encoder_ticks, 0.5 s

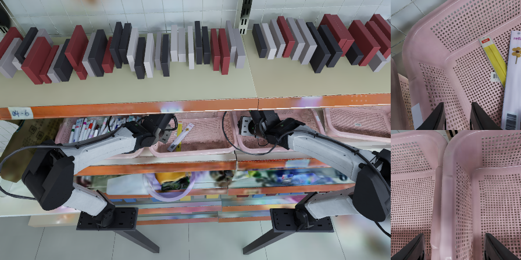R joints 36 78 53 -23 12 32, 321 -160 144, 65 21 -73, 8 -97 -22, 47. L joints -41 83 52 -21 -26 -5, 326 168 122, 70 -3 -71, -33 -90 -29, 22. Camera -178 20 867, 55 1 -84, 1 -100 -1
2461,2936,2646,1790,2190,2409,47,1585,2995,2639,1805,1754,1994,22

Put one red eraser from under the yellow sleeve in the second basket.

2461,2936,2646,1790,2190,2409,46,1714,2852,2570,1707,1849,2012,22
